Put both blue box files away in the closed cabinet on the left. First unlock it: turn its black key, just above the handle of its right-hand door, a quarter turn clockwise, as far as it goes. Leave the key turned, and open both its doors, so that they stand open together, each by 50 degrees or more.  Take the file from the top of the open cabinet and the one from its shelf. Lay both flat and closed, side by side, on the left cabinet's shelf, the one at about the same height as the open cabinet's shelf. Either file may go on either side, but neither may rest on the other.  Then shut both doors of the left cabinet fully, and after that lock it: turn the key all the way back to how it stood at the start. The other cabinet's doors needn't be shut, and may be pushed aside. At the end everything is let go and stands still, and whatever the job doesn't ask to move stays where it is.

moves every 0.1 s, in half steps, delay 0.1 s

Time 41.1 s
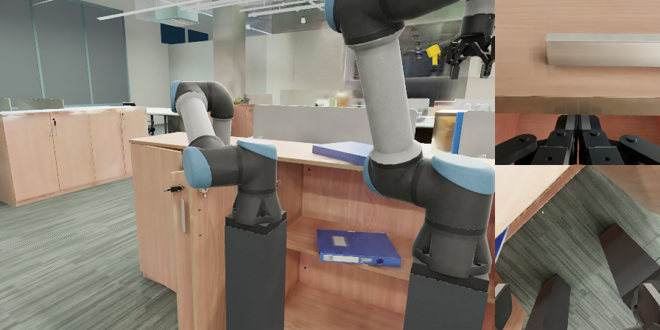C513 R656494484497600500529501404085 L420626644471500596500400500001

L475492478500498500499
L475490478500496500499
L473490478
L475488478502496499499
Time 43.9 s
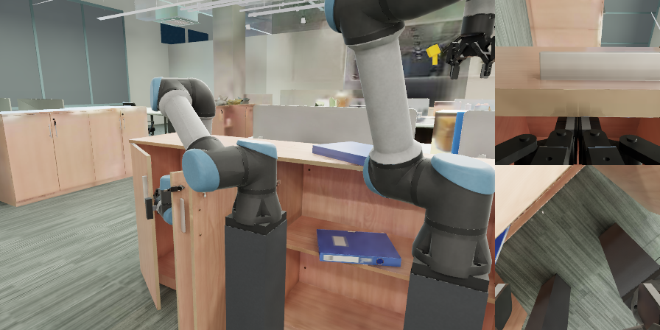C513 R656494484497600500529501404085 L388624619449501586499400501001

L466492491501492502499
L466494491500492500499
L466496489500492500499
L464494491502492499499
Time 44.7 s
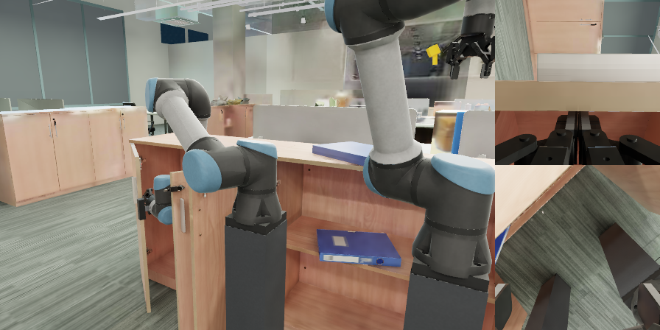C513 R656494484497600500529501404085 L376624615441501580500400501001

L465496495502494501499
L465496495
L464498497500496500499
L466498497
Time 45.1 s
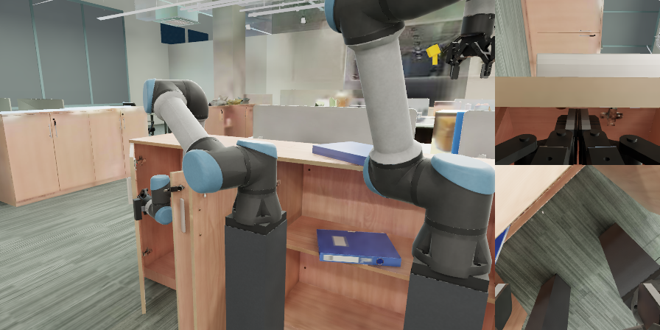C513 R656494484497600500529501404085 L370623615438500579500400500001

L467500501500496500499
L466500503
L466500503
L466498503
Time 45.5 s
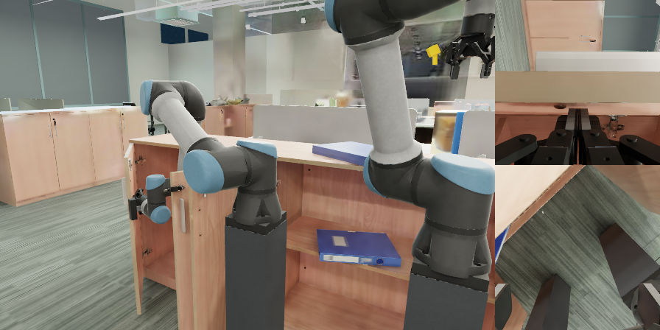C513 R656494484497600500529501404085 L365623615437500578500400500001

L468498503
L466498505
L466500505500498500499
L466500505
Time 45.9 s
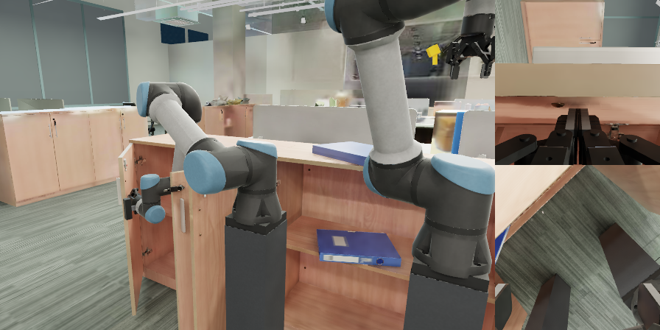C513 R656494484497600500529501404085 L359623616437500578500400500001

L466500505
L466500505
L467500507500498500499
L469500506
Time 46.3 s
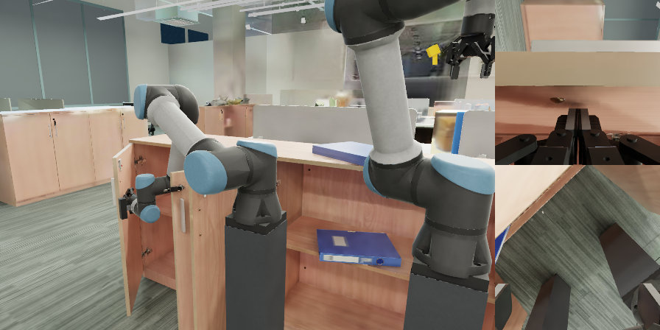C513 R656494484497600500529501404085 L353623617436500577500400500001

L467498509
L467500509
L467500509
L469500506500498500499
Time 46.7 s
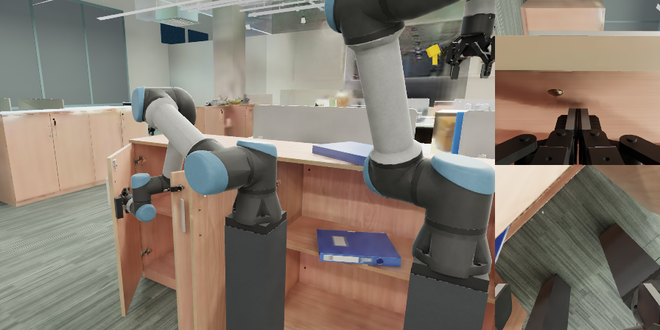C513 R656494484497600500529501404085 L348623619436500577500400500001

L467498509
L467500509
L473500507
L492496502500498500540
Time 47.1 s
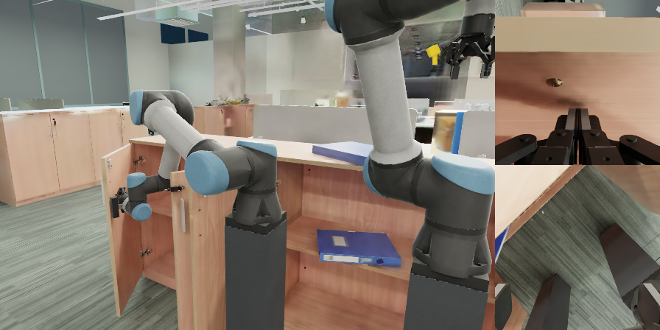C513 R656494484497600500529501404085 L342623621435500576500400500001

L510492499500496500540
L512490499500498500540
L512480497502494501540
L511472493502492501540
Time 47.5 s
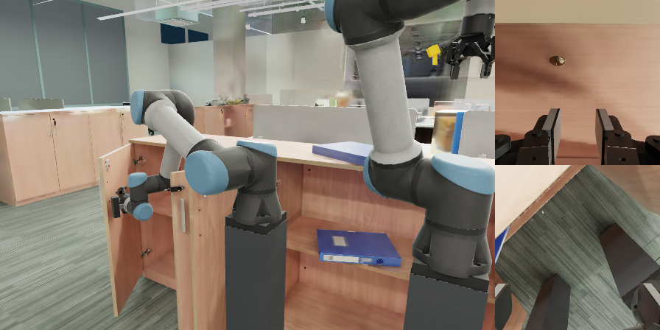C513 R656494484497600500529501404085 L344623620434501575500400501038

L511466489502488501540
L509464489500488500535
L509462489500486500523
L511462489500486500510
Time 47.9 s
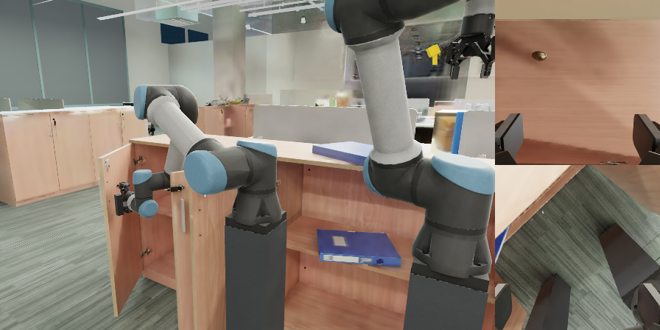C513 R656494484497600500529501404085 L347619618428501569499400501084

L508470492502490501500
L505476496
L501484502
L501486502
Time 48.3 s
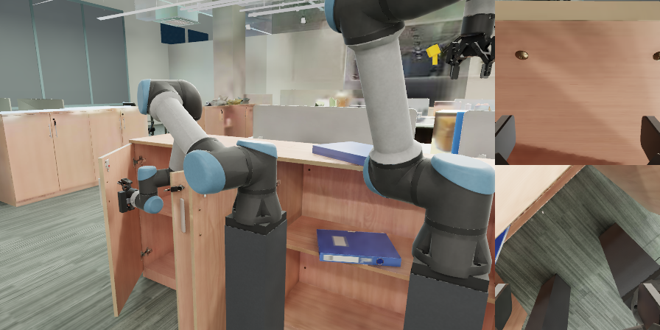C513 R656494484497600500529501404085 L348616616425501566500400500085

L499488502
L499488502
L499488502
L499488502
L499492502
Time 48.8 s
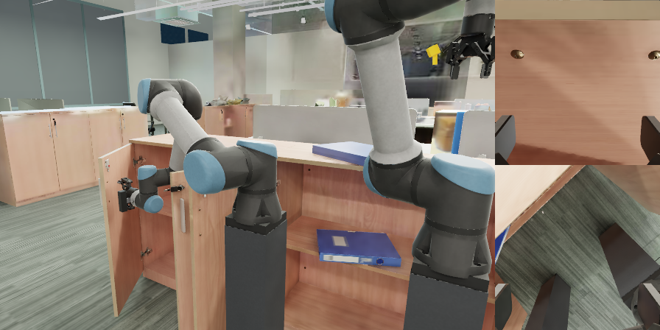C513 R656494484497600500529501404085 L348615616425500566500400500085

L499496502
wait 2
R499500502500496500500
R497500511501486496500
R492500525502472493500
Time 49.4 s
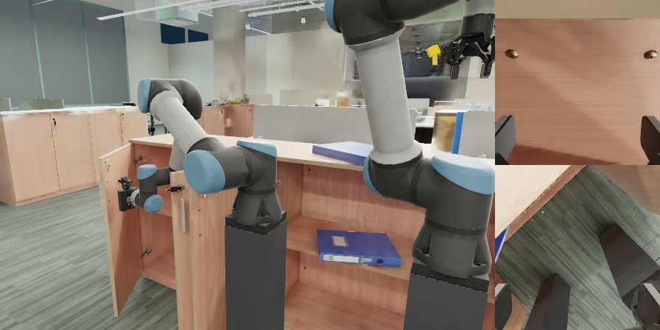C513 R656494484497600500531501405085 L348615616425500566500400500085

R486500541501456489500
R479500553502440485500
R470498566501428481500
R460496575502418479500
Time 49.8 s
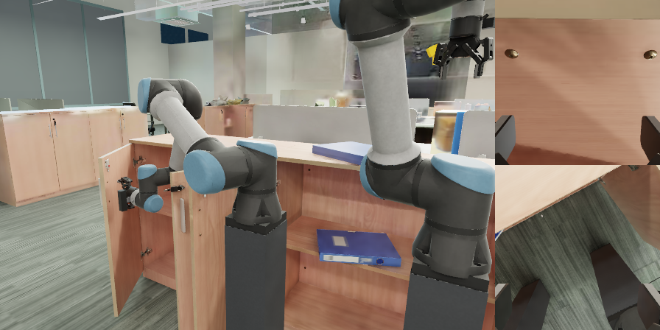C513 R652493493506600503562498421085 L348615616425500566500400500085

R447496585502412477500
R434492591503404474500
R419490592503400472500
R405490592502398470500
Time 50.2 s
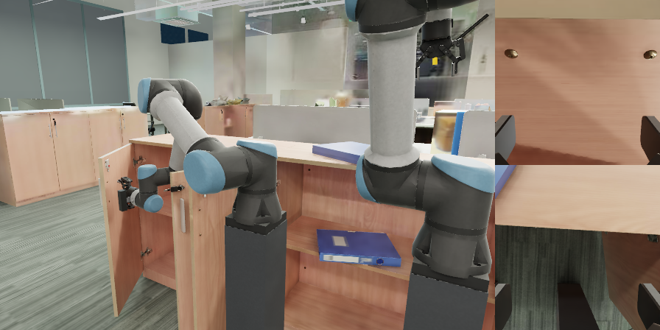C513 R641491509518598512594486469085 L348615616425500566500400500085

R392490590502398468500
R380488583503398466500
R373486574503402466500
R368484563503406466500
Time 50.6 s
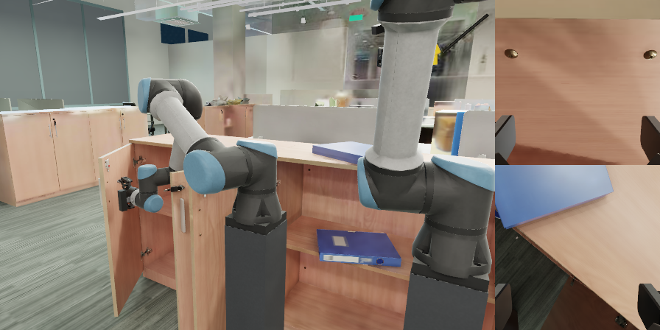C513 R620488525526592529589466530085 L348615616425500566500400500085

R367484551504414468500
R370484540506422469500
R377486529507430471500
R391488519505440474500
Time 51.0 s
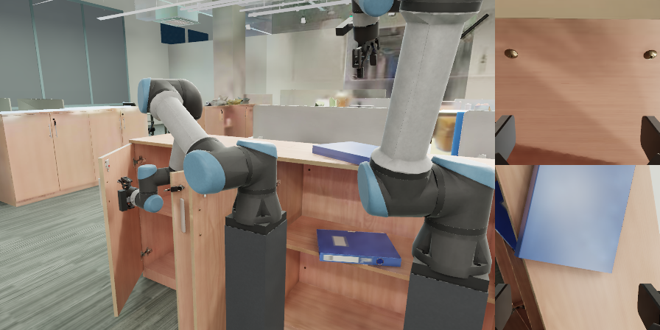C513 R596485533524586545555449566085 L348615617425500566500400500085

R409490510504452478500
R433494506502466485500
R459498503502478491500
R482502501501490496500
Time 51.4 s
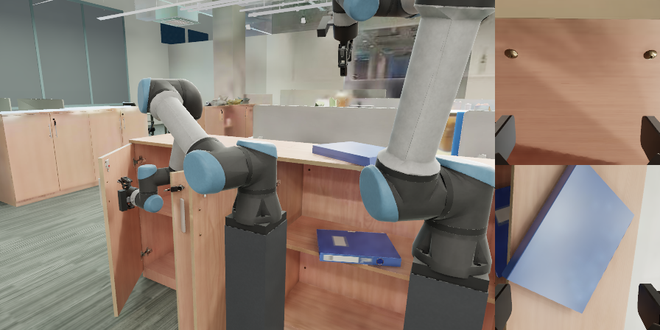C513 R583483534521582553531443576085 L348615617425500566500400500085

R494502500
hold
hold
hold
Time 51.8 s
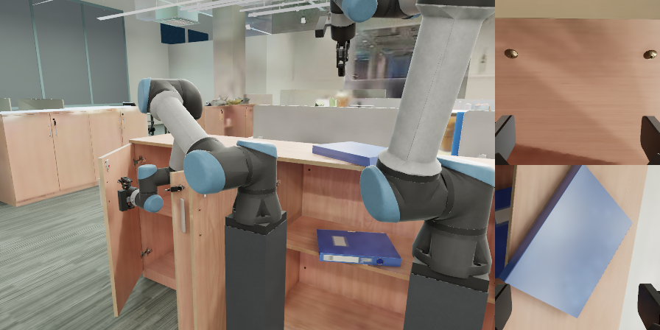C513 R582483535521582554530442576085 L348615617425500566500400500085

R500506506
R505522526
R512544553502500499500
R523568577504500501500
R532588595506500500500
R541608603506500498500
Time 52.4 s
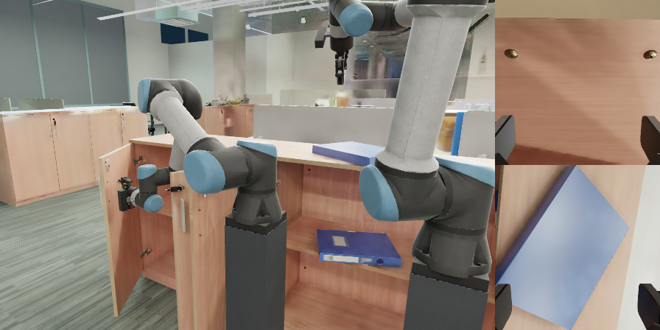C513 R585493547521580556529440575085 L348615617425500566500400500085

R549622605506502498500
R558632598508502498500
R565636588508500498500
R570636574507500496500
